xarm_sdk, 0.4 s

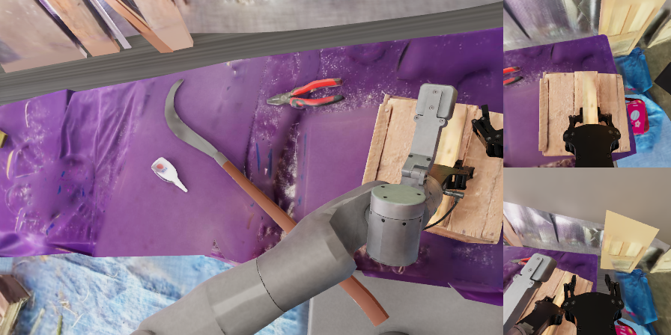R 472 -223 216, 82 11 -57, 14 -99 0, 70. L 422 -123 85, 43 -12 -90, -19 -98 4, 33. Camera 302 -195 849, 13 49 -86, 8 -87 -48
right.set_servo_cartesian([471.6, -223.1, 216.3, 179.7, -55.5, 8.1])
right.set_gripper_position(850)
left.set_servo_cartesian([422.3, -122.6, 84.8, 177.4, -26.1, -9.6])
left.set_gripper_position(398)

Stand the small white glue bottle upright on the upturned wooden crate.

left.set_servo_cartesian([422.1, -123.7, 85.8, 177.3, -26.0, -9.5])
left.set_gripper_position(656)
